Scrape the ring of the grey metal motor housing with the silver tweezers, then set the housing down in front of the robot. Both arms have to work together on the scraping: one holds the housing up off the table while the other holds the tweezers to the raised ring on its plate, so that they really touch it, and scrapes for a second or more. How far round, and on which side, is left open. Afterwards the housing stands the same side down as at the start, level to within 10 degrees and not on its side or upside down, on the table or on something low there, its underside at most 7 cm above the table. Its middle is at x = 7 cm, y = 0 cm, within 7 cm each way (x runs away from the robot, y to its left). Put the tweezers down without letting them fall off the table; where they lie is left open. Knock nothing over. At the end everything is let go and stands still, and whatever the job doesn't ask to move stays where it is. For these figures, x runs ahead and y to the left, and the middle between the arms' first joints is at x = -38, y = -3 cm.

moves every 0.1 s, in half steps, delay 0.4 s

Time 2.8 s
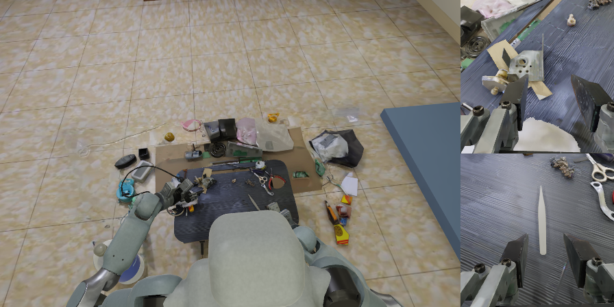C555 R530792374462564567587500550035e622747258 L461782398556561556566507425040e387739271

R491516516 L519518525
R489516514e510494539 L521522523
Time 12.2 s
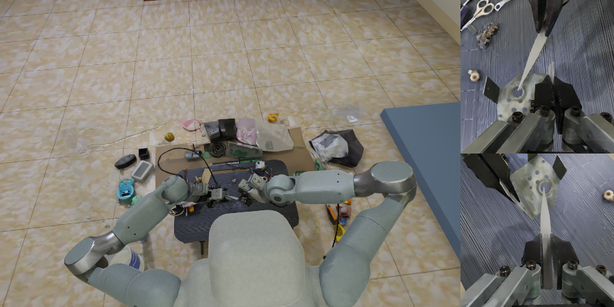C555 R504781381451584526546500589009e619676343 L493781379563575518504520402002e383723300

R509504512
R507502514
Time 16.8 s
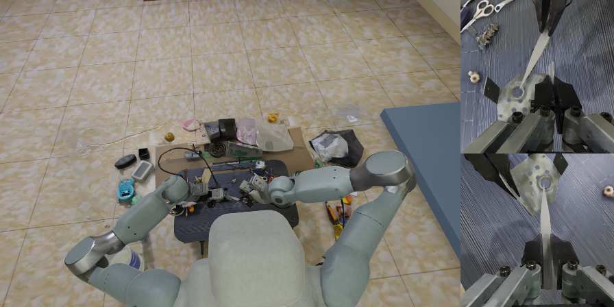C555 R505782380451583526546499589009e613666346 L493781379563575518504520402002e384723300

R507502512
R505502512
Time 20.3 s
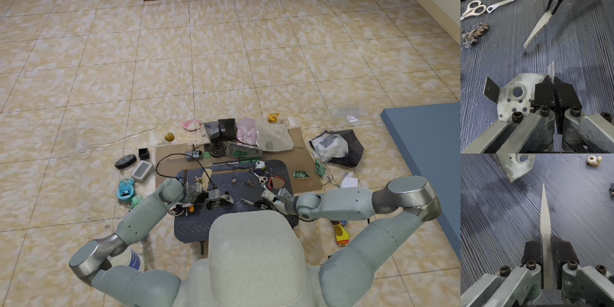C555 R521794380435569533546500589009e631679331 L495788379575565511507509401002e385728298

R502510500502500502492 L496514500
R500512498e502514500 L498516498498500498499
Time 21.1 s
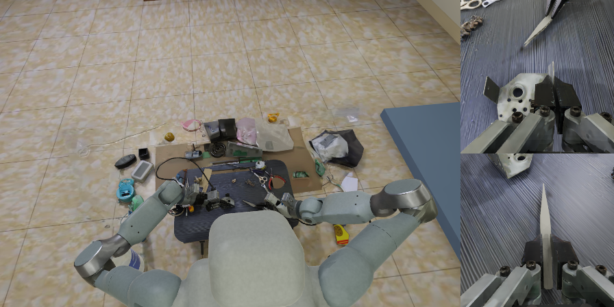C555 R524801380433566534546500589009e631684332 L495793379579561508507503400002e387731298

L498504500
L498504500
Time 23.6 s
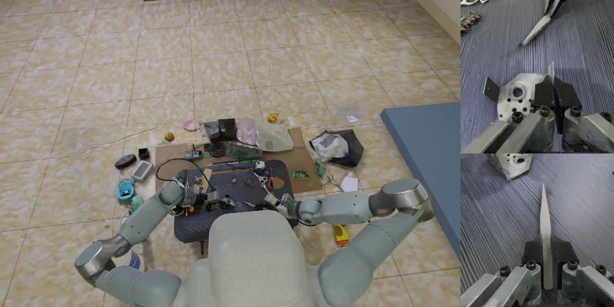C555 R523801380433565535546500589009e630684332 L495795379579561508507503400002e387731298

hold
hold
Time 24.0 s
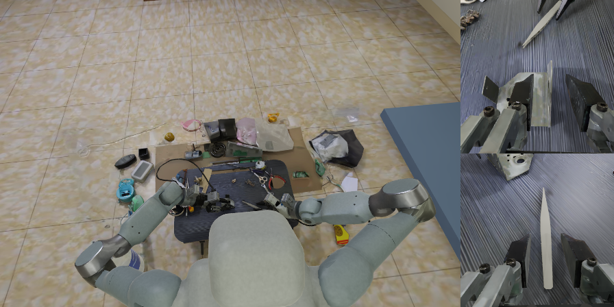C555 R523802380433565535546500589031e630684332 L495795379579561508507503400031e387731298

R504492498 L492490500
R508484496 L482482499
R516466493 L464466498
R520454491 L454454498
R522446491 L448446498
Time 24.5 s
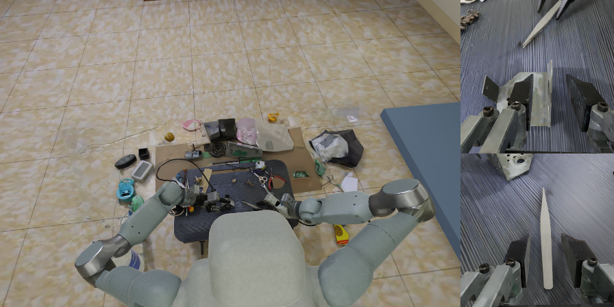C555 R523801380433565535546500589032e630684332 L495795379579561508507503400031e387731298

R523446489 L450444498
R516458493 L462458498
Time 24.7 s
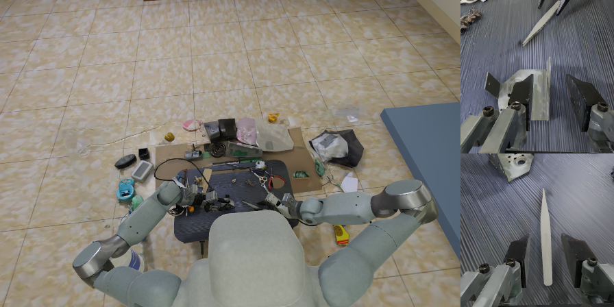C555 R525799379433566534546500589032e632683330 L492793378579561507507502400031e386729297

R510470494e522502457 L474470501
R504484498e513506475 L490486498
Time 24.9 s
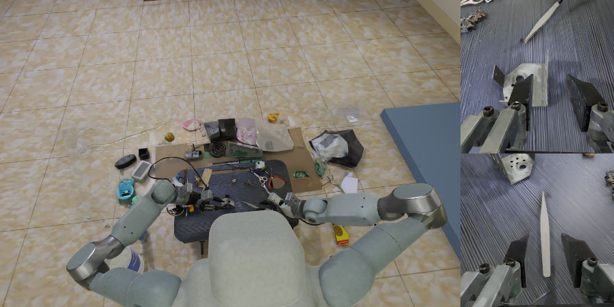C555 R527795378433566534546500589032e635681325 L487789378579561507508502400031e383726295

R500492502 L496492500
L502496500
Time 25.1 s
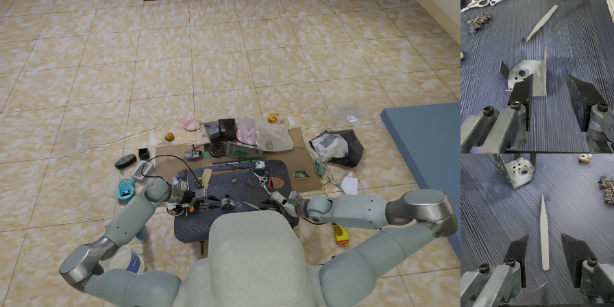C555 R529790377433566534546500589032e638679320 L482784377579561508508502400031e381723293

hold
hold
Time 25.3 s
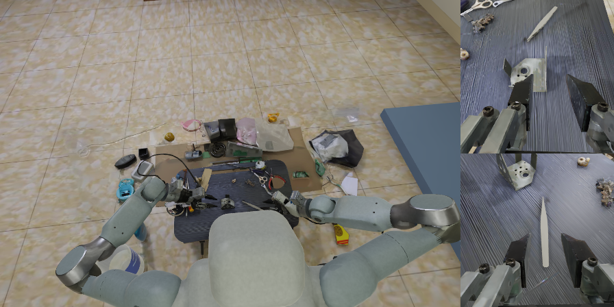C555 R530788377433566534546500589032e640679316 L480782377579561508508503400031e380722292

hold
hold
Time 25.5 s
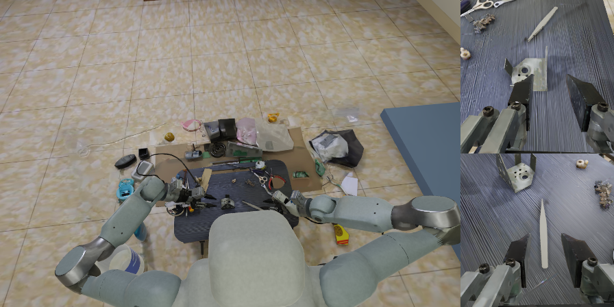C555 R530788377433565535546500589032e640680315 L480781377579561508508503400031e380721292

hold
hold
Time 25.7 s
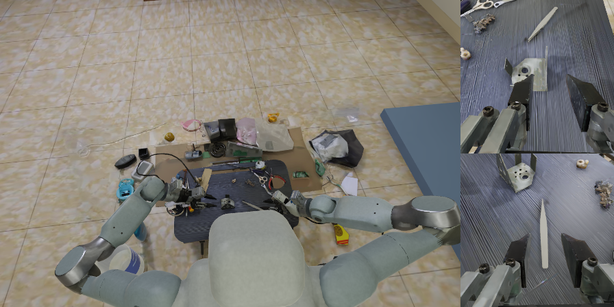C555 R530788377433565535546500589032e640680315 L480781377579561508508503400031e380721292

hold
hold
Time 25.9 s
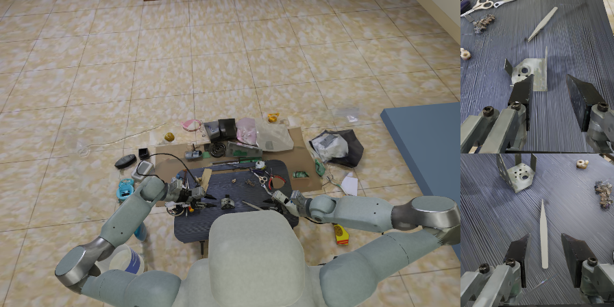C555 R530788377433565535546500589032e640680315 L480781377579561508508503400031e380721292

hold
hold
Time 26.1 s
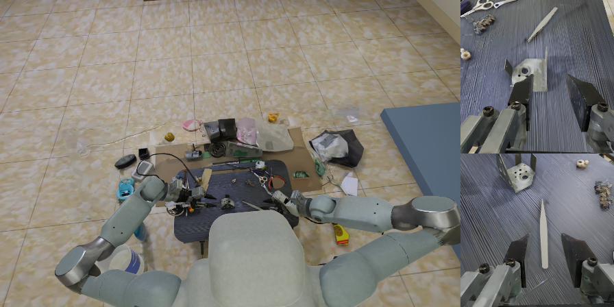C555 R530788377433565535546500589032e640680315 L480781377579561508508503400031e380721292

hold
hold
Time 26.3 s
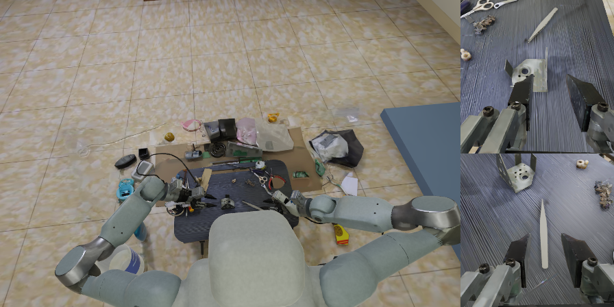C555 R530788377433565535546500589032e640680315 L480781377579561508507503400031e380721292

done
